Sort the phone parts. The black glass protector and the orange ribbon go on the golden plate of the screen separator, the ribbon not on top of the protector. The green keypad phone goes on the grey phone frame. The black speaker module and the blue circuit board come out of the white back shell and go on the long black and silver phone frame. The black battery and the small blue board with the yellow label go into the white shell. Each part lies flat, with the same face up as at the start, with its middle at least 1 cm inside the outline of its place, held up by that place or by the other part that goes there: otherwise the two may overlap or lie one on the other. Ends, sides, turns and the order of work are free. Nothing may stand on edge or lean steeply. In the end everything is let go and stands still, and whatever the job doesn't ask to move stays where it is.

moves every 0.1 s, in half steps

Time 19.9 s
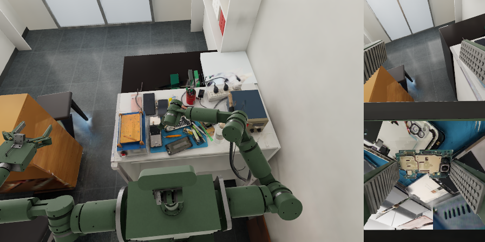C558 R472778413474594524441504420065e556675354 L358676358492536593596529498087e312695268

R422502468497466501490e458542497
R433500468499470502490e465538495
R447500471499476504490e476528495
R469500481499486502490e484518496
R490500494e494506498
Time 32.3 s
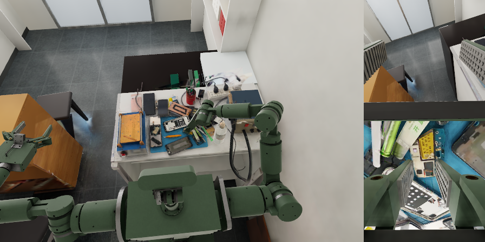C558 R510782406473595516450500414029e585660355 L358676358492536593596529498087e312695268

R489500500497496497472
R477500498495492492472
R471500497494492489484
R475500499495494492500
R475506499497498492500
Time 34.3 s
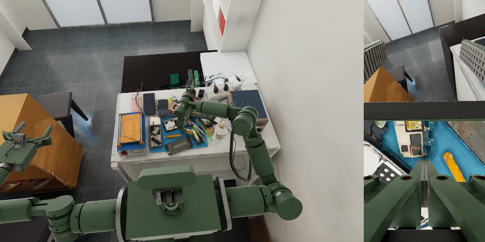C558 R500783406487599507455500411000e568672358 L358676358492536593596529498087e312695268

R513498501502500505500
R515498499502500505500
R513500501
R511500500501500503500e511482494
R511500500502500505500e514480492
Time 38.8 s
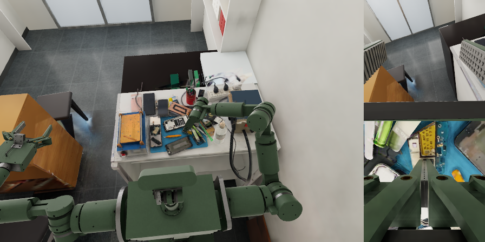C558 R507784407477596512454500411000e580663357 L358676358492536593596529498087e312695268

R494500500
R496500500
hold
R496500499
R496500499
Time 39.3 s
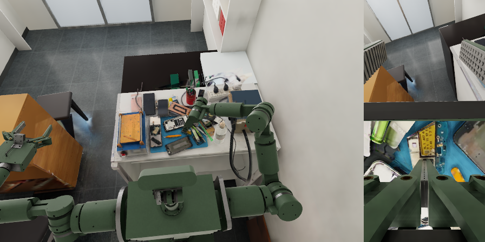C558 R506784407477596512454500411000e579664357 L358676358492536593596529498087e312695268

R496500500
R494498500
R494498500
hold
R497502501
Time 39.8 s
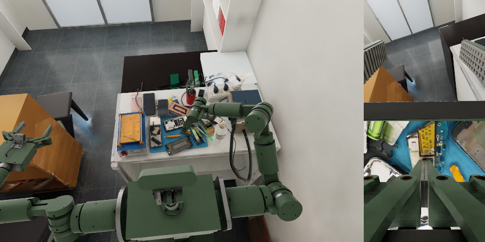C558 R504784407477596512454500411000e578664357 L358676358492536593596529498087e312695268

R496504500
R496502500
R496500499
hold
R500500500
hold
R500498500
R500500500
hold
hold
R500498500
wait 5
R500492500
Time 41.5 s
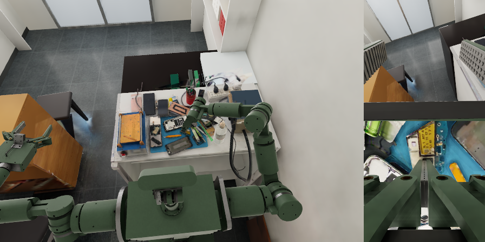C558 R504784407477596512454500411000e578664357 L358676358492536593596529498087e312695268

R500484500
R503488499500500500540
R503494497500500500540
R503496497500500500540
R503496497500500500525
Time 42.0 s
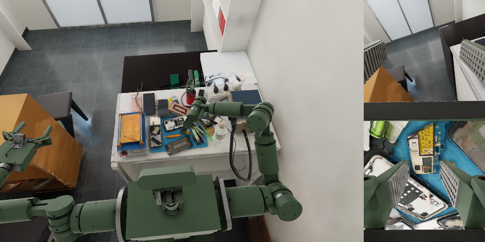C558 R505781406477597512454500411040e579663356 L358676358492536593596529498087e312695268

R503498497500500500511
R503498497500500500505
hold
R503500499
R503502499502498501500
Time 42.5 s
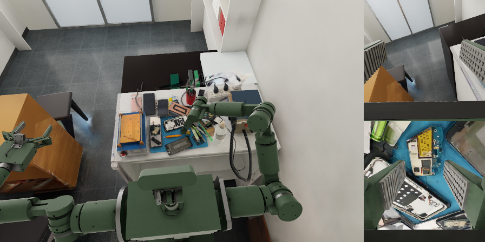C558 R505781406477596512455500411050e580662356 L358676358492536593596529498087e312695268

R503502499
R503502497501498498500
R503502497501496498500
R501502498
R501504498503498499500
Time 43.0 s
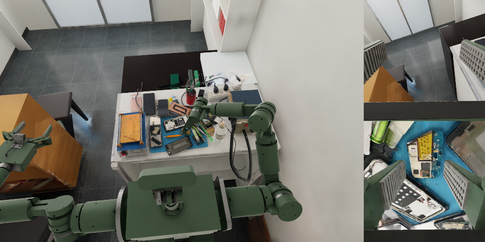C558 R506782405477597512457502410050e580661355 L358676358492536593596529498087e312695268

R503504497
R505502498503498499500
hold
hold
hold
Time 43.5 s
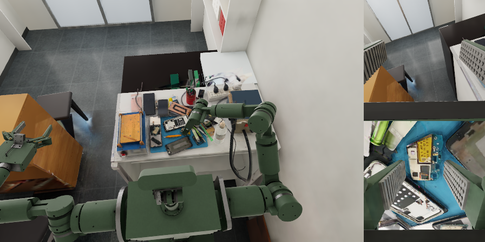C558 R507782404477596514459503409050e580661355 L358676358492536593596529498087e312695268

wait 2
R498502499499498502500
R497504501500498504500
R499504502
R500504500500498504500
R498504499
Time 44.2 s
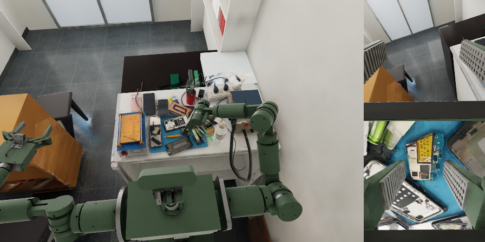C558 R506783405474596514460502409050e582661355 L358676358492536593596529498087e312695268

R500504500
R500506500
R500506500
R500504500
R498504499
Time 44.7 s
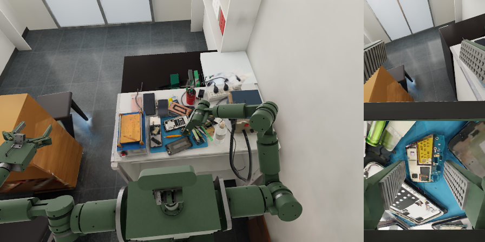C558 R506784405474596514460502408050e582661356 L358676358492536593596529498087e312695268

R498506499
R500504500
R500502500
R500504500
R500504500
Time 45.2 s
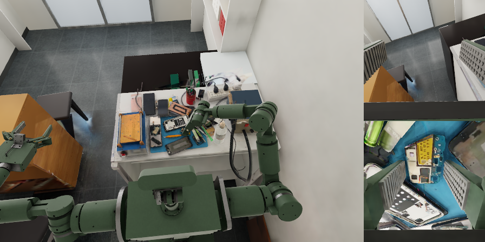C558 R506785405474596514460502408050e581662356 L358676358492536593596529498087e312695268

hold
hold
hold
R500498500
R500496500
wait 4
R501500498
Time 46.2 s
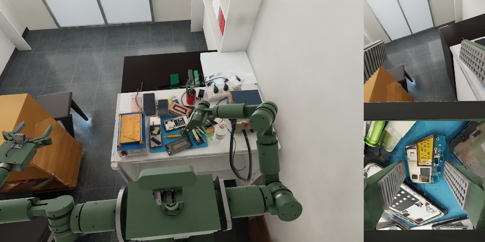C558 R506785405474596514460502408051e581662356 L358676358492536593596529498087e312695268

hold
R500500500502500501485
R500500500502500501485
R502500501501500498490
R502500501500500500495
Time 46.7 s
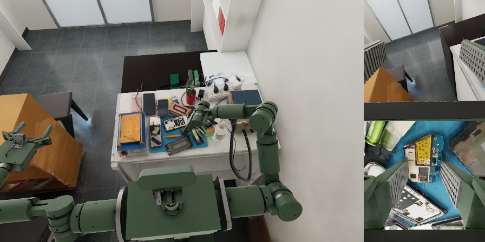C558 R506784405474595514460503408041e581661355 L358676358492536593596529498087e312695268

R501500498500500500495
R501500498500500500495
R500500500500502500505
hold
R500494500
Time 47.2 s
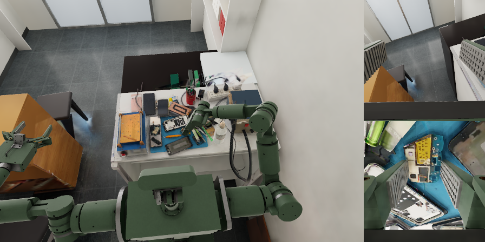C558 R506784405474596514459503409041e581661355 L358676358492536593596529498087e312695268

R500488500
R497476507500494500500
R497466514502486501500
R497478507502492501500
R497494501
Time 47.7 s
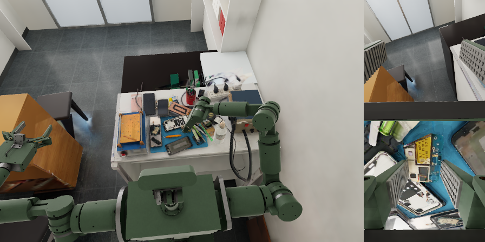C558 R506779406474595514465504406041e583661356 L358676358492536593596529498087e312695268

hold
hold
hold
R499500502e501504503
R498500510500494500500e498508506
R495498519501488498500e492516510
